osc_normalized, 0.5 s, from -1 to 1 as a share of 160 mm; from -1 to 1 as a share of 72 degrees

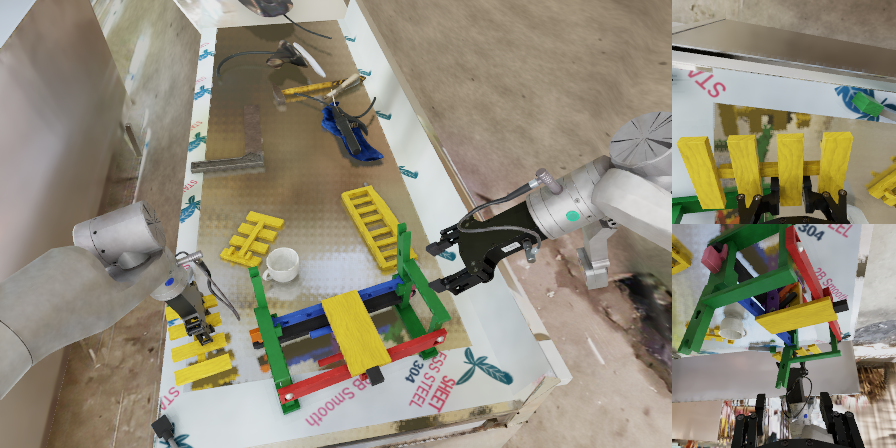R 436 -115 253, 18 65 -74, -97 23 -3, 51. L 512 232 70, 10 -14 -98, 97 21 7, 21. Camera 121 71 694, 68 -10 -73, -15 -99 0

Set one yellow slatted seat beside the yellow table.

[0.000, 0.000, 0.000, 0.000, 0.000, 0.000, -0.49, -0.368, -0.271, 0.521, -0.010, 0.026, 0.001, 1.00]
